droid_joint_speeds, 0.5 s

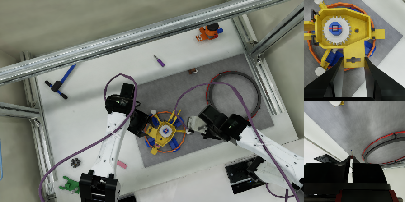R joints 31 85 55 -59 -1 -33, 190 -210 75, 1 0 -100, 90 -44 1, 9. L joints -27 120 100 -78 18 -67, 282 73 104, -25 -22 -94, -67 74 0, 37. Camera 233 70 956, 18 -5 -98, -28 -96 0

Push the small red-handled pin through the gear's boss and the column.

[0.13, 0.22, 0.44, -0.21, -0.01, 0.84, 1.00, 0.00, 0.00, 0.00, 0.00, 0.00, 0.00, 1.00]
